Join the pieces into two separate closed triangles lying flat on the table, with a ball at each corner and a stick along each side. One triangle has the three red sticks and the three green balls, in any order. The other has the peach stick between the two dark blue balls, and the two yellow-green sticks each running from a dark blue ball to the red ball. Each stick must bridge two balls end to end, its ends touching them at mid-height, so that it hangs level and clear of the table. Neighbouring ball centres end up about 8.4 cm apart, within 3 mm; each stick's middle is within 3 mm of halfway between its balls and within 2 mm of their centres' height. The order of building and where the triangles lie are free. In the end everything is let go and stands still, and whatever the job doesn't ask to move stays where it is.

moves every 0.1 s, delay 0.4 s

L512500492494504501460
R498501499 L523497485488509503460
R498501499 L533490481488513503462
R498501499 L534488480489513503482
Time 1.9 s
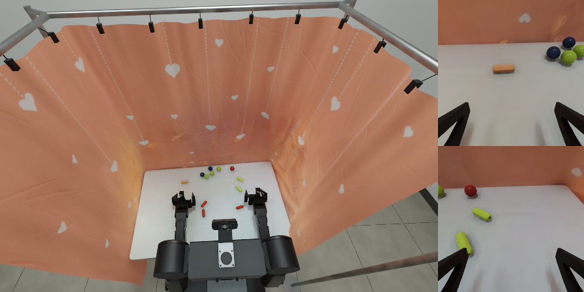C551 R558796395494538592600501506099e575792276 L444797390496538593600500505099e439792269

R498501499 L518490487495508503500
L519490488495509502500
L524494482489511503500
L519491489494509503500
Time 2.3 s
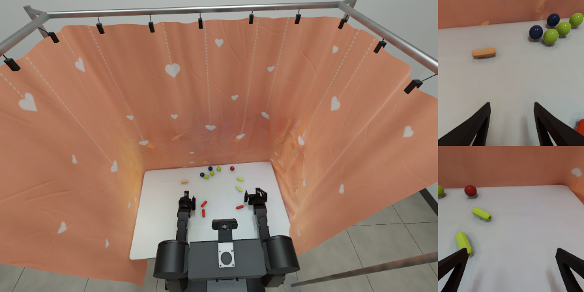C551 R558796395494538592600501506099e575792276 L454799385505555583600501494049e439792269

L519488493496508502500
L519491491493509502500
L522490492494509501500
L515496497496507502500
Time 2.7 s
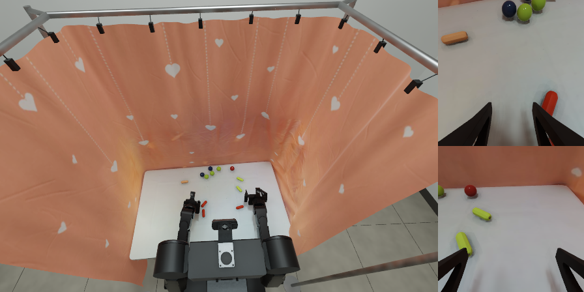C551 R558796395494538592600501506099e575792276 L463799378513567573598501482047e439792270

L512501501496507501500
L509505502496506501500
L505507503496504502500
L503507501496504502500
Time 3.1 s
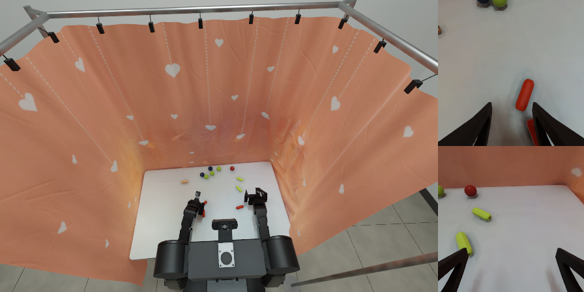C551 R558796395494538592600501506099e575792276 L470799374518575563596500472047e438792274

L503505503499503501500
L500505505
L499508504e490498505
L499508504e490497505
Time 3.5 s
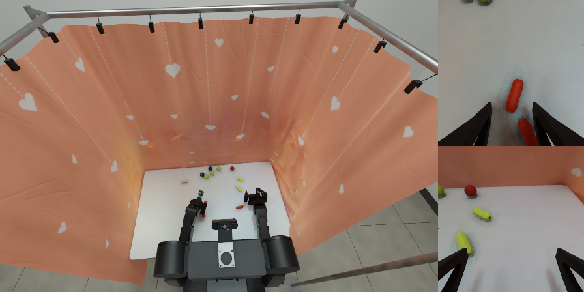C551 R558796395494538592600501506099e575792276 L474801373522579557594499466047e438792277

L497506503
L496502503
L497500503
L497499503
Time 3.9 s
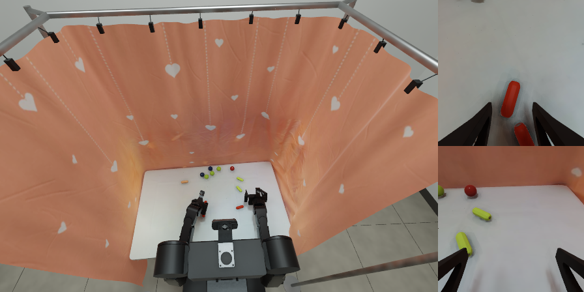C551 R558796395494538592600501506099e575792276 L475803374523579557594498465047e438792277

L497499502
L497499502
hold
hold
hold
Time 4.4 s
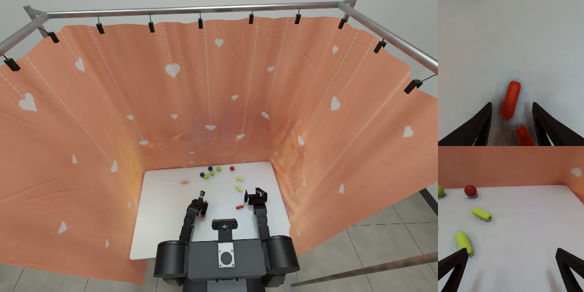C551 R558796395494538592600501506099e575792276 L475804375522579556593499465047e437792278

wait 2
L501504500
L501507501
L501510501
L501511501
L502512500
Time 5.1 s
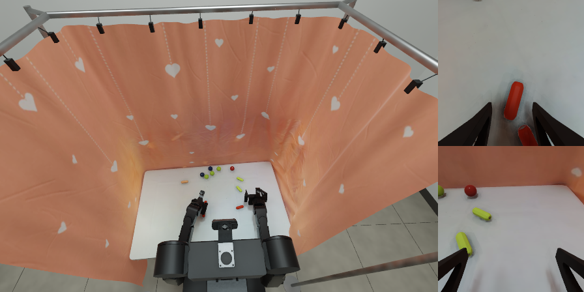C551 R558796395494538592600501506099e575792276 L475804375522579557593500464047e436791278

L502512500
L502512499
L502511499
L502509498
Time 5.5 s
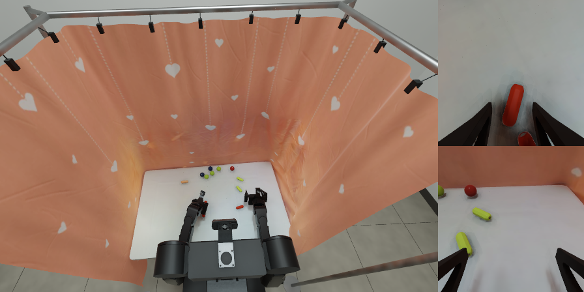C551 R558796395494538592600501506099e575792276 L475807376523579557593499464047e436791279

L502507498
L502505498
L502504497
L502503497
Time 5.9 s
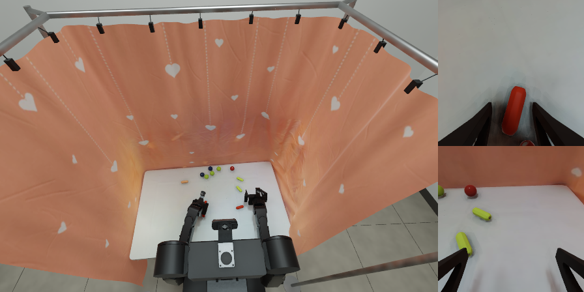C551 R558796395494538592600501506099e575792276 L475810377522579557593499464047e436791279

L502503497
L502503497
L502503497
L501502498499500500463
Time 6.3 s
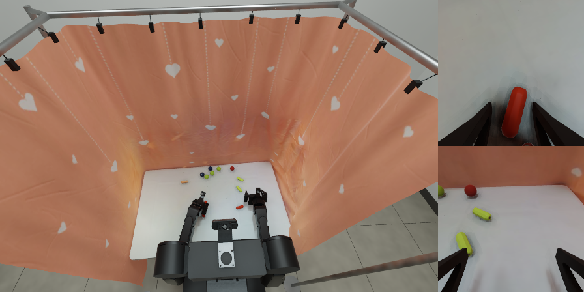C551 R558796395494538592600501506099e575792276 L475811377522579557593499464047e436791279

L500502498499500500463
L500502498499499500476
L500502498499499500494
L499502498499500500494
L499502498499500500494
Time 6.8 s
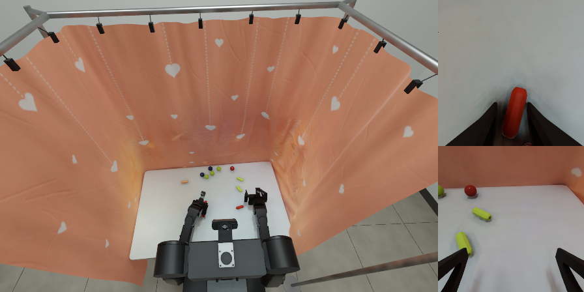C551 R558796395494538592600501506099e575792276 L475811377522579557593500464034e436791279

L499488496499503500490
L499473494499506500490
L513460502502512499490
L522452512506517499490
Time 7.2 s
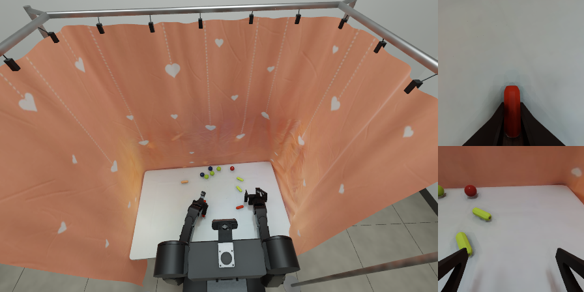C551 R558796395494538592600501506099e575792276 L475811377522579557593500464017e436791279

L532460520507516499490
L535476518506512500490e499495539
L538490514503510499490e504495534
L527495510502508499490
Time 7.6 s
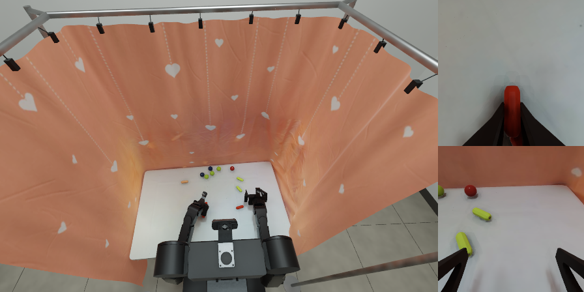C551 R558796395494538592600501506099e575792276 L479806373529583548588496453017e435791281

L523501512502506499490
L528505511502506499490
L532506512501506499490
L525500510501505499490e507497519
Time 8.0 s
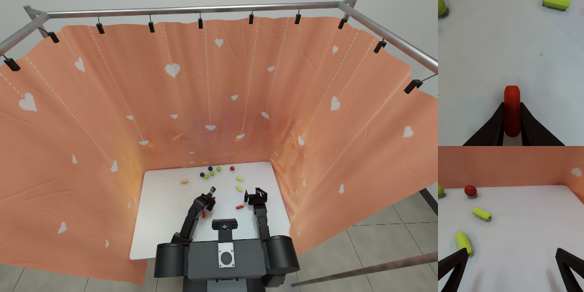C551 R558796395494538592600501506099e575792276 L491799379536581547580499440017e434790294

L512503508502503499490e499496513
L504506507502502500490
L502510504
L501508503
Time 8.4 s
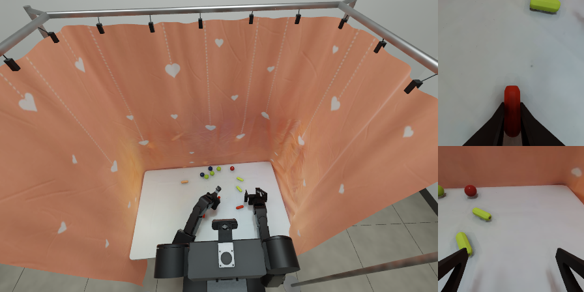C551 R558796395494538592600501506099e575792276 L500804381539581544576499435017e437789298

L500506503
L500504503
L499505502
L499506501
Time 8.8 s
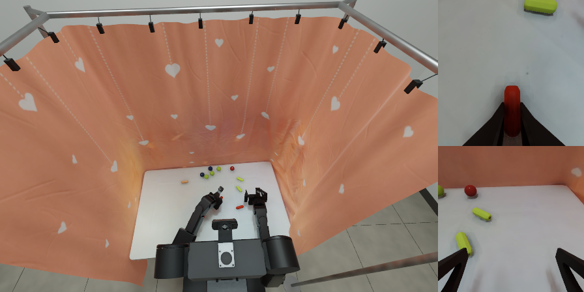C551 R558796395494538592600501506099e575792276 L503807383541580544574498433017e437789300

L499507500
L499506499
L498503500
hold
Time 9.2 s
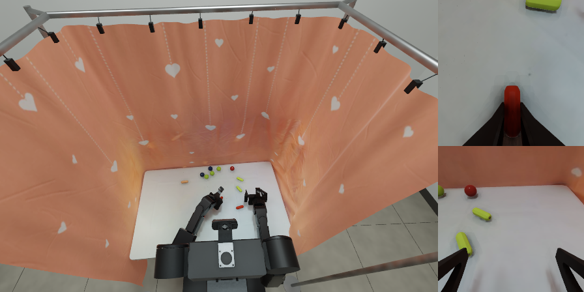C551 R558796395494538592600501506099e575792276 L503809383541580544574499433017e437789300

hold
hold
hold
hold
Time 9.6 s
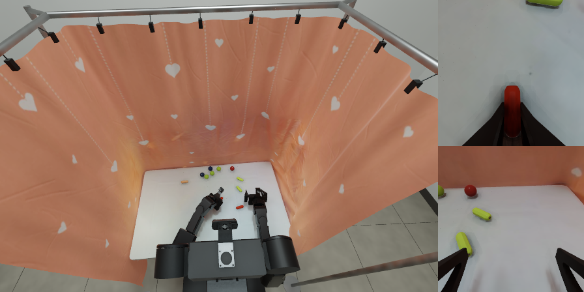C551 R558796395494538592600501506099e575792276 L503811383541580544574498433017e437789300

L498500501
L498499501
L498500501
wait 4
L499499501501500500514
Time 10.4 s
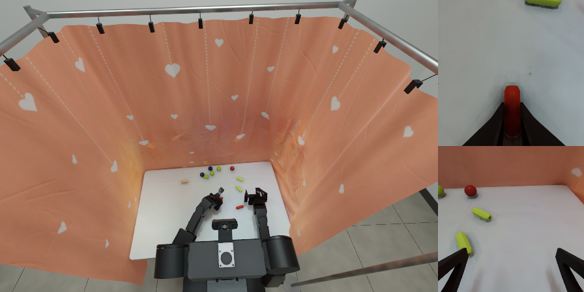C551 R558796395494538592600501506099e575792276 L503811383541580544574499433017e437789300

L499499501501501500512
L498500501500500500510
L497500502
L498500501
hold
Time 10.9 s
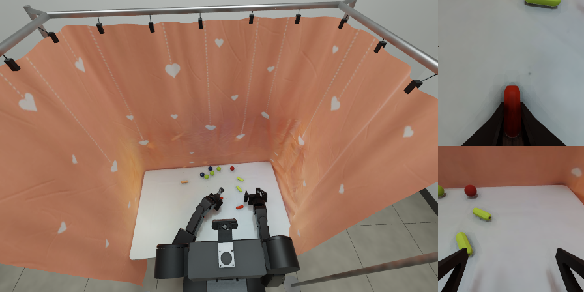C551 R558796395494538592600501506099e575792276 L503811383542579544573499432022e437789300

L494485496500501500518
L490471492500501500518
L481460507503504498511
L483453522506507495500
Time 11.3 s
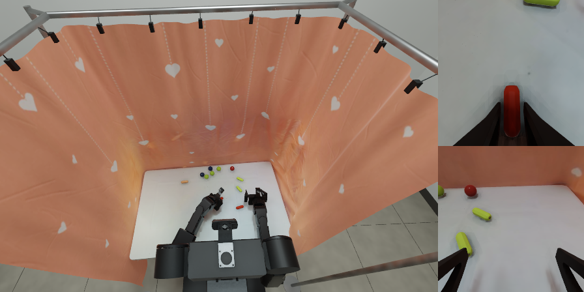C551 R558796395494538592600501506099e575792276 L503811383542579544573499432026e436789300

L481466539507505498500
L486479543506504497500
L491495539501505497500
L488500537500504499500e489480532
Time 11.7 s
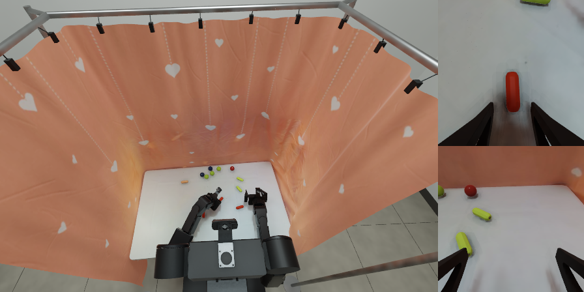C551 R558796395494538592600501506099e575792276 L498805381544581539570496429043e432787302

L486497541501503499500
L488497538501505499500
L492500537501505498500
L492500536500505499500
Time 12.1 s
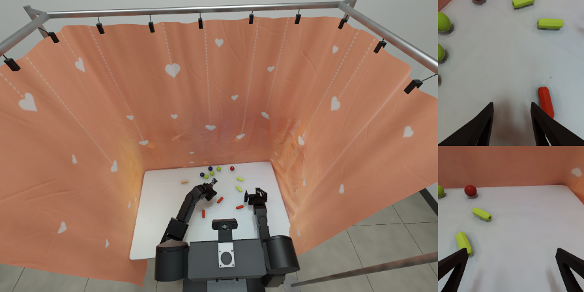C551 R558796395494538592600501506099e575792276 L492798395550576540564498423043e426781313

L490500537500505499500
L491499538501505498500
L491502535500504499500
L492504529499503501500
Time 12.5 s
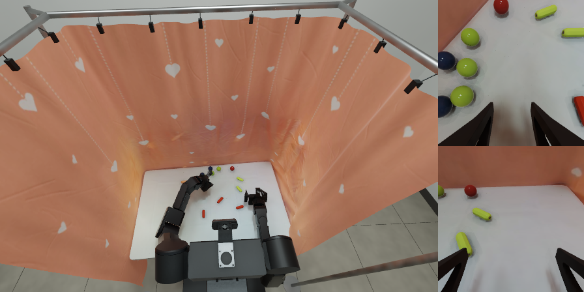C551 R558796395494538592600501506099e575792276 L487797410554574539559500419043e422772325

L496503520499502500500
L504504515500503499500
L509506511500504500500
L510506510499503500500
